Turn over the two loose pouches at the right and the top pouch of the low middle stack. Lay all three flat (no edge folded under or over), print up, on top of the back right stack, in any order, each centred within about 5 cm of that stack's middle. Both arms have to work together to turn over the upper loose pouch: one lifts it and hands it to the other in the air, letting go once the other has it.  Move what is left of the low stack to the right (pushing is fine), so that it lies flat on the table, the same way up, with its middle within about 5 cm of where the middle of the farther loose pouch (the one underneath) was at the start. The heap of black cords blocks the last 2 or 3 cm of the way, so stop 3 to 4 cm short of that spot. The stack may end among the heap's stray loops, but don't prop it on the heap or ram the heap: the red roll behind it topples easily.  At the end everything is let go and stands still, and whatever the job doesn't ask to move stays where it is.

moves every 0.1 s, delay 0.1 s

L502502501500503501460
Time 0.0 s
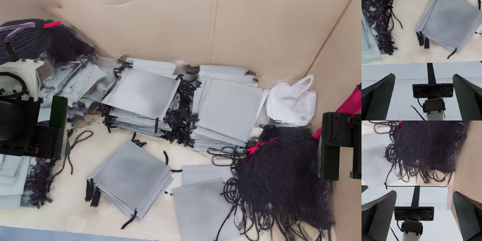C558 R571600288505588548599500490087 L434601301506590544599500486087

L505505502501507502460
L514515506502521507464
L524523510504535512487
L531526513507547516492
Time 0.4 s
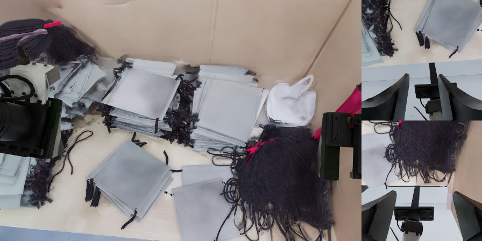C558 R571600288505588548599500490087 L436606302508591541597502477040

L532523515510553518500
L531521518513556518500
L531522520513557518500
L531523520513558518500
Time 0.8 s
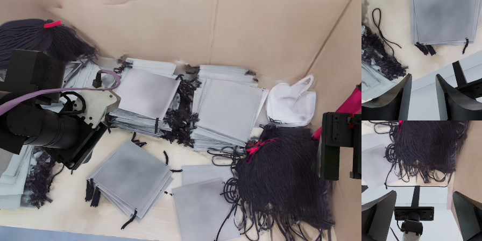C558 R571600288505588548599500490087 L448618305515592536572515432036

L532523521513558518500
L533524521513560519500
L535527522512561519500
L535531523510560520500
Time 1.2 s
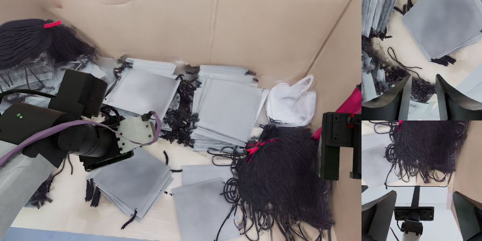C558 R571600288505588548599500490087 L458627309520592533520529406036

L535535523509558520500
L531542524505548517500
L527547524503539515500
L522554526499528513500
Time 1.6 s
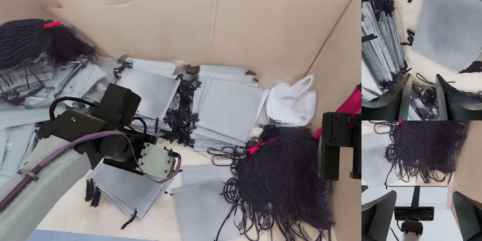C558 R571600288505588548599500490087 L468639315521594526466532411036

L520559524497520512500
L516554521497513509500
L514546518498510507500
L509526513501506504500
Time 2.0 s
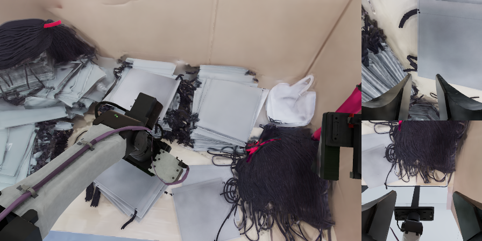C558 R571600288505588548599500490087 L473658321515597516447522418036

L507514509502505503500
L505504505502504502500
L503503502501503502500
L501503499500503503500
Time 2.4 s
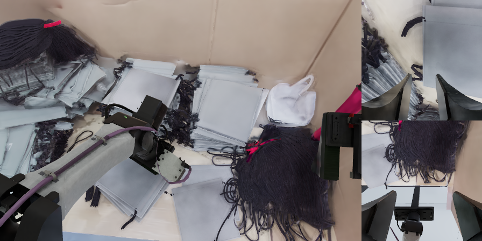C558 R571600288505588548599500490087 L475663324515597518445523420036

L501504498499502503500
L501504498499502503500
L501504498499502503500
L501503498499502502500
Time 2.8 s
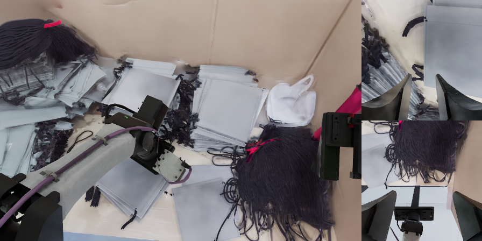C558 R571600288505588548599500490087 L475663324514597518444523420036

L500501498
hold
hold
L500501502
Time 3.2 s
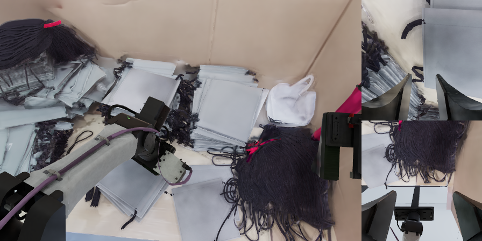C558 R571600288505588548599500490087 L476663324513598518443522421036

L501503505499499500500
L502504506
L502504507500497500500
L501503507500497500500
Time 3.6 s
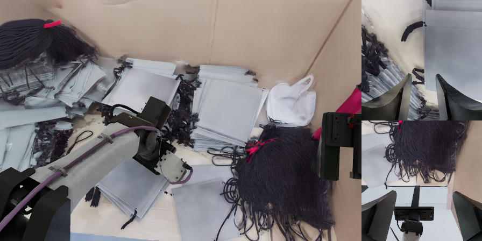C558 R571600288505588548599500490087 L476665325512598516442520421036

L501502507501497500500
L501503506501497499500
L501504504501497499500
L501505504501497499500
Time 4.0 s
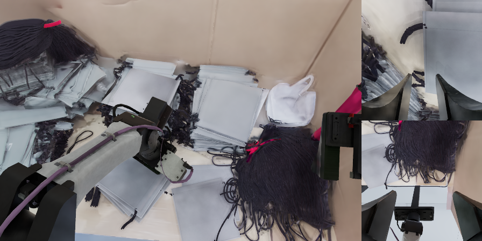C558 R571600288505588548599500490087 L476667326511598516442519421036

L500508503501497499500
L500509502500497499500
L500509501500497499500
L499511499500497499500
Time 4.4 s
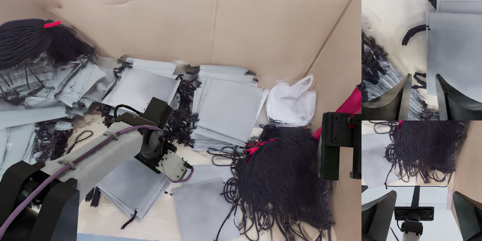C558 R571600288505588548599500490087 L476668327511598516442520421036

L499513499500497499500
L498513498499497499500
L498514497499497499500
L498515497499497499500
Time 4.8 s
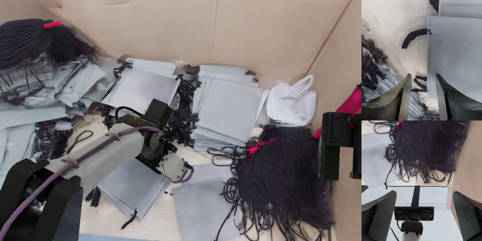C558 R571600288505588548599500490087 L476670327512598517443521421036

L498515497499497499500
L500500500500500500500
L500500500
hold
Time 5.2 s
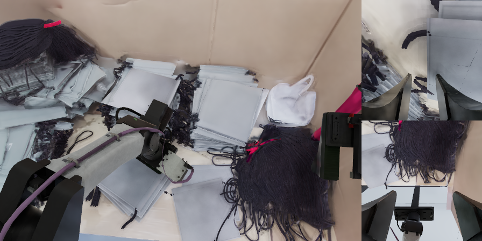C558 R571600288505588548599500490087 L476670327511598518443521421036

hold
L500503501500500499492
L501505501500500499492
L501505500500500499467
L500505499500499500471
L500505499500499500486
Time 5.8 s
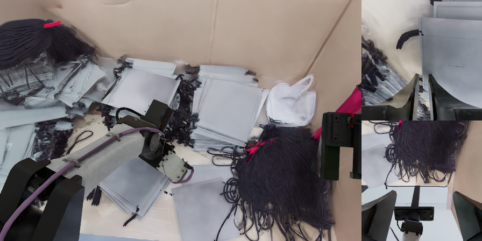C558 R571600288505588548599500490087 L476670327511598518442521421011

L500504499500499500492
L500504499500499499492
L500504499499499499492
L499497498
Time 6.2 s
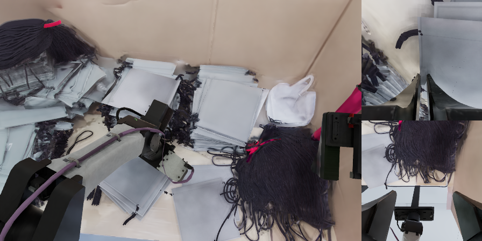C558 R571600288505588548599500490087 L477671328511598518442522421009

L498490496
L496479494
L496468494
L495464493
L494460493
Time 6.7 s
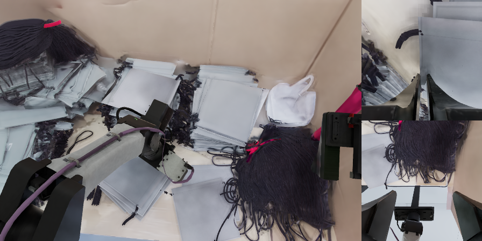C558 R571600288505588548599500490087 L476670327511598517442520421009

L495464494
L496470496
L496476497
L497477498
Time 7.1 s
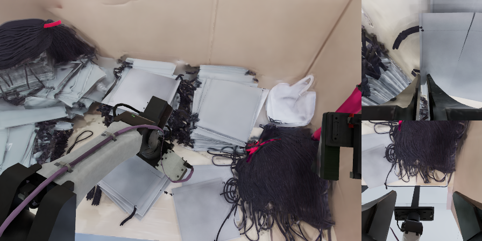C558 R571600288505588548599500490087 L476666326511598517442520421009

L497477498
L497477499
L498479499
L499486500
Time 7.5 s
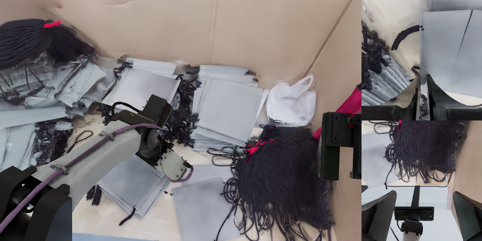C558 R571600288505588548599500490087 L476663326511598518442521421009

L499495499
L499502498
L500503499
L501503500
